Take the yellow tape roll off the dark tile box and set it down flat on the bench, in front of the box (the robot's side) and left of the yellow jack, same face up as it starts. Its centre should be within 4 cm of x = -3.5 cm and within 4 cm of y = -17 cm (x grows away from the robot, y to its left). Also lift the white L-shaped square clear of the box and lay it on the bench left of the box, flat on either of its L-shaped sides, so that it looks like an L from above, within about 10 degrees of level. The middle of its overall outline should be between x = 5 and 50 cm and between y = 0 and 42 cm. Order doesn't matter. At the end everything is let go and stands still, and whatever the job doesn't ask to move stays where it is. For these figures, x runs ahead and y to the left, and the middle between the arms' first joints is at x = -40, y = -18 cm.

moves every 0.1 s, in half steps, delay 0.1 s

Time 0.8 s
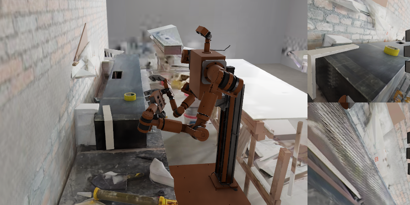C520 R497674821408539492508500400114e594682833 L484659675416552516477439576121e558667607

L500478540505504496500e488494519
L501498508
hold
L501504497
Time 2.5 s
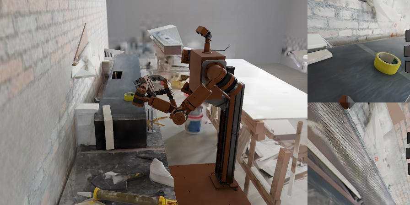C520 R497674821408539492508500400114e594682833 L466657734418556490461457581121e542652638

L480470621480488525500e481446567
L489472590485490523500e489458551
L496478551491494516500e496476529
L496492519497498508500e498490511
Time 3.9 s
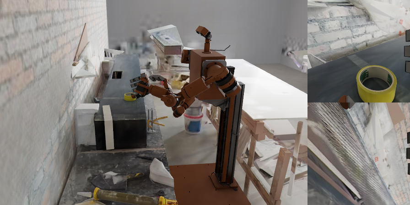C520 R497674821408539492509500400114e594682833 L457662760411540479462461584121e537637655

L488532513e499484515
L496512506e500494506
hold
hold
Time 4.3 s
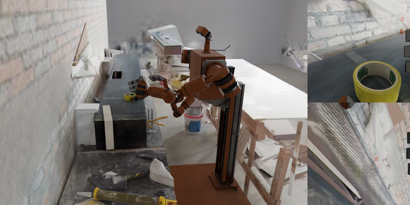C520 R497674821408539492509500400114e594682833 L455666762411541478461460583121e537634657

hold
hold
L502500499498500501460
L500500500498500501460
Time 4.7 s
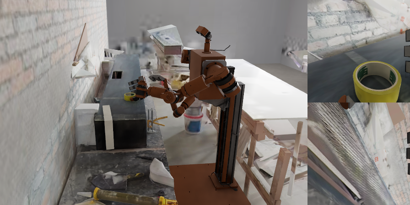C520 R497674821408539492509500400114e594682833 L455665762411541478461461584076e537634657

L500500500501500502480
L503498501500500500473
L500500500
hold
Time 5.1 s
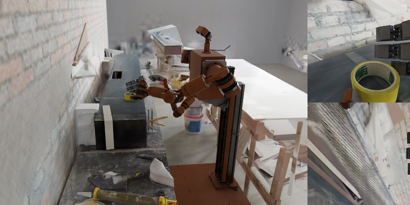C520 R497674821408539492508500400114e594682833 L455666762411541478461461584056e537634657

hold
hold
hold
L500488500
L500476500
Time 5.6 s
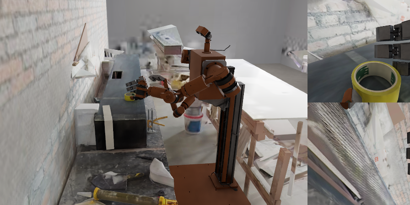C520 R497674821408539492508500400114e594682833 L455665762411541478461461584056e536633657

L498470501
L497472499
L499470498
L500470500
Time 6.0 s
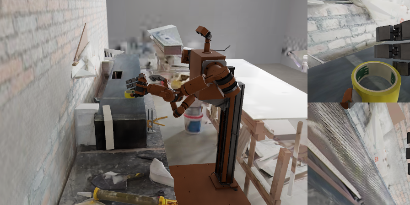C520 R497674821408539492508500400114e594682833 L455659762412541478461461583056e535632657

L500484500
hold
Le495496491
Le495496491
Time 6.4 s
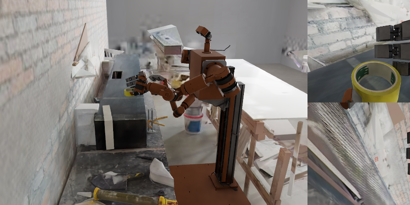C520 R497674821408539492508500400114e594682833 L455657762411541478462461584056e535631656

hold
hold
hold
hold
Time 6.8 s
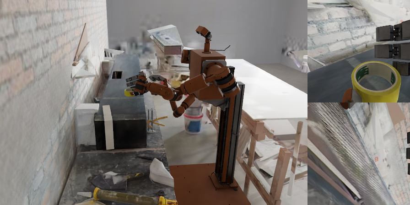C520 R497674821408539492508500400114e594682833 L455656762411541478462461584056e534630656

hold
hold
hold
L501500497500502500500e500504496
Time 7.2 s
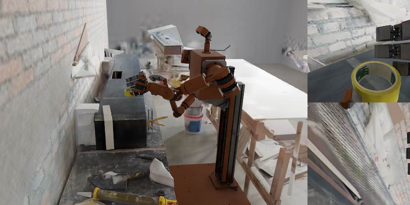C520 R497674821408539492508500400114e594682833 L455656762411541478462461584056e534631655

L508502488501508502500e497508486
L518504474500516504500e495516470
L529504459498524505500e492520456
L541508446496532506500e490522446
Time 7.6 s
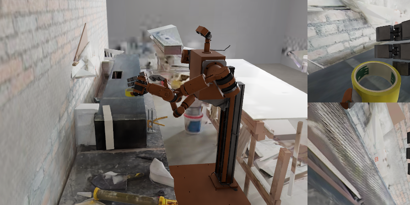C520 R497674821408539492509500400114e594682833 L459656757408538488472460588056e533633649

L554510434497538508500e493526436
L570514424497542508500e496528429
L581514414495546510500e498530422
L590518404495548510500e502526420
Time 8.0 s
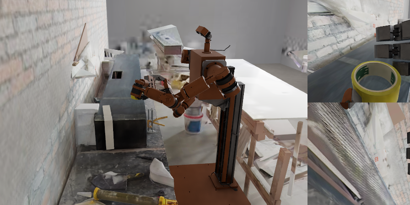C520 R497674821408539492509500400114e594682833 L473658741406531516503462593056e532638635

L599518400495550508500e506524421
L600518398494548507500e508520426
L600516398496546506500e511518427
L591516408496540506500e514516437
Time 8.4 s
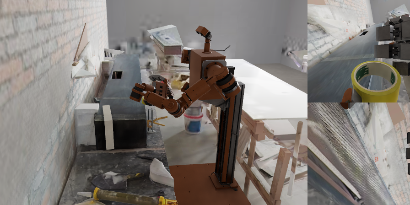C520 R497674821408539492509500400114e594682833 L494662721416526547538467586056e533642620

L576514420497534503500e512512448
L557510436496524501500e508506460
L534506461498514501500e506504476
L514500486500506500500e503502492
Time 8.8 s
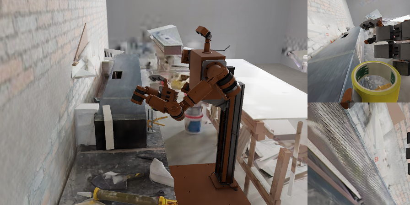C520 R497674821408539492509500400114e594682833 L506665707426526561554470579056e535644612

L501500497
hold
hold
hold
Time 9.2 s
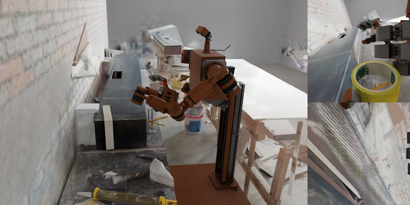C520 R497674821408539492509500400114e594682833 L507665707426527562555470578056e536646611

hold
L491518499502496499500e506510500
L472572500505486492500e524532502
L458642497506474483500e543556505
L468698484502468478500e559570508
L498724471498468477500e567570509
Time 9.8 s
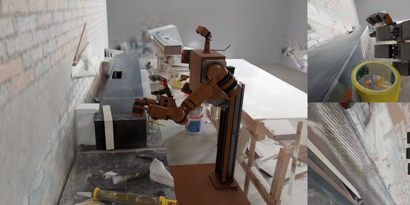C520 R497674821408539492509500400114e594682833 L499690706420531551538462584056e543654612

L525700465495476481500e560556507
L532638473495486487500e541536506
L517554489498494494500e516514502
L504508499
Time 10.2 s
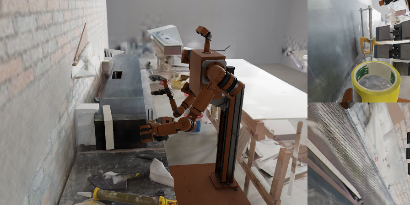C520 R497674821408539492509500400114e594682833 L504720701418541540524461589056e552663613

hold
hold
hold
L498510501e496496506
L498528501e492496514
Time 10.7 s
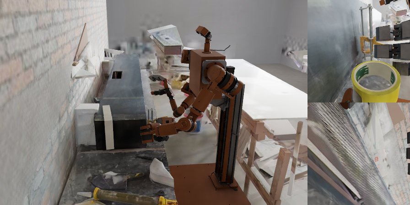C520 R497674821408539492509500400114e594682833 L504721701418540540524461589056e552663613

L502532499e492496514
L502514499e497498508
hold
hold
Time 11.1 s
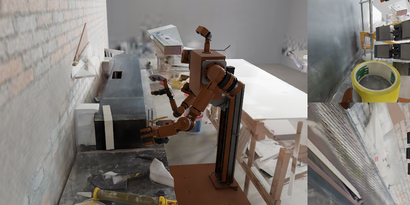C520 R497674821408539492509500400114e594682833 L504724701418540540524461589056e552663614

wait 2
L500500500500502500534
L500502500500500500534
L500500500500500500510
hold
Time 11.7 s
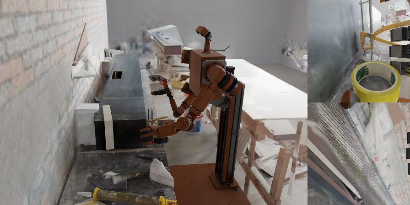C520 R497674821408539492509499400114e594682833 L503724701417539540525461589090e551662615

hold
hold
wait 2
L499490498
L498478494
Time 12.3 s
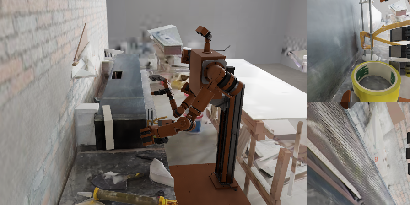C520 R497674821408539492509499400114e594682833 L504724701418540541525461589089e551662614

L497476493
L499474496
L500472500
L498470501
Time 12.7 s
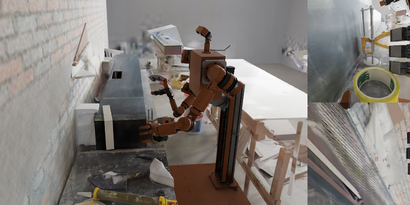C520 R497674821408539492509499400114e594682833 L503718700418540541525461589090e552662612

L500472500
L500472500
L500480500
L500492500
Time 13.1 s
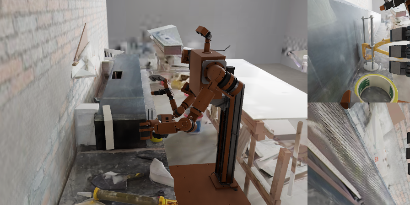C520 R497674821408539492509499400114e594682833 L503712700418539541525461589090e552663611

hold
hold
hold
L496492501e498498501
L488472502496498501500e497496497
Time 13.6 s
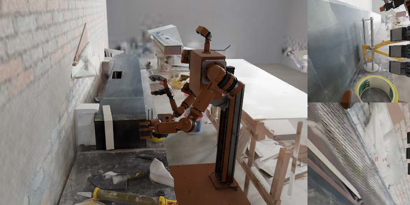C520 R497674821408539492509499400114e594682833 L503712700418540540525461589090e552662610

L482446505493496505500e495494493
L477420507494494507500e492492490
L479404506495492508500e489490489
L486394503493492509500e489490489
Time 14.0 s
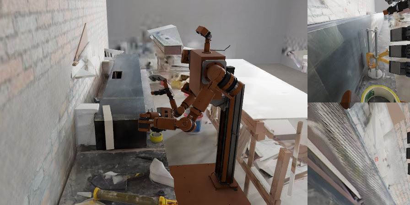C520 R497674821408539492509499400114e594682833 L499697701415539535522466592090e551661609

L496390500493492509500e489488489
L506392498493490509500e489488489
L513406495493490509500e491490488
L518420495495494508500e492490490
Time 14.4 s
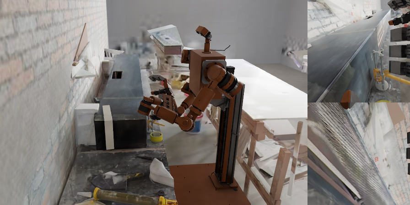C520 R497674821408539492509499400114e594682833 L501675701411536526517473595089e549659606

L517440494498494505500e493492492
L511464496e496496495
L504488499e497498499
hold
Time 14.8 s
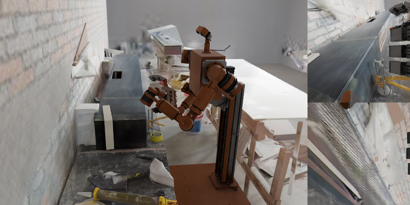C520 R497674821408539492509499400114e594682833 L503667700409535523515474596089e548658605

hold
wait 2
L494498500500496500500e499500503
L472496504500484496500e500502511
L443494509503468490500e500506522
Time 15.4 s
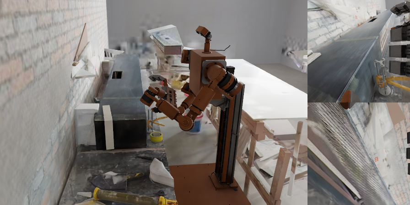C520 R497674821408539492509499400114e594682833 L500666700408536518509475596089e548658607

L418488510506454487500e501510532
L400484506510440481500e502512540
L385482501514430475500e504512545
L377480491521424471500e505512552
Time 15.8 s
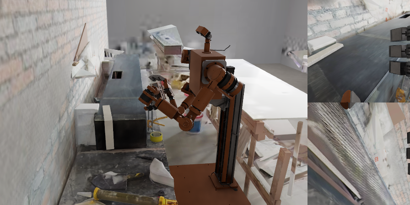C520 R497674821408539492509499400114e594682833 L480663701415549482464470588089e548660614

L374480479528420468500e509514557
L375484469535416463500e510512560
L379488458541416461500e510510560
L389492450546420463500e510508560
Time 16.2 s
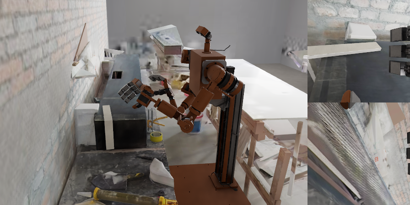C520 R497674821408539492509499400114e594682833 L454659695453577457414471541089e550662626

L399498442547424467500e512506560
L409504436548428469500e512502555
L423508437548434473500e510500550
L434512439543442479500e511500545
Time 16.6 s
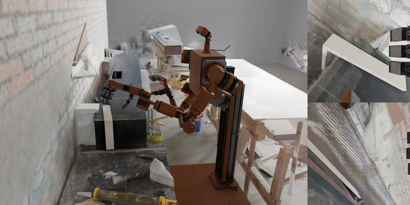C520 R497674821408539492509499400114e594682833 L434659682494597476402490483089e552663637

L446516443537452484500e510498539
L460514451530460489500e508498531
L473512463522470491500e507498525
L485508478511484496500e503498514
